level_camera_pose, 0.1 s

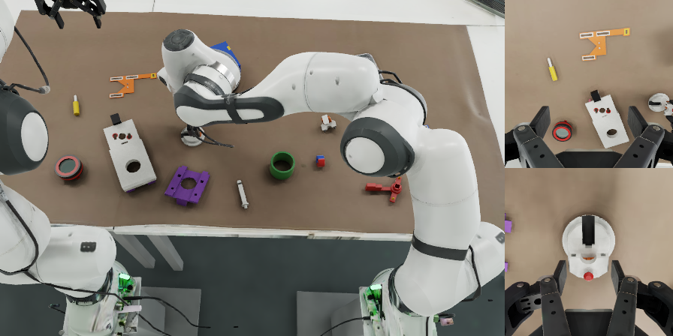R -145 975 618, 0 100 -1, -4 1 100, 54. L -412 726 747, -1 100 -4, 100 1 4, 88. Camera 1031, 2 90 44, 100 -2 0
R464744404500600499496501600054 L397681437499600496600501504088

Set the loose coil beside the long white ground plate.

R464743404500600499496501600054
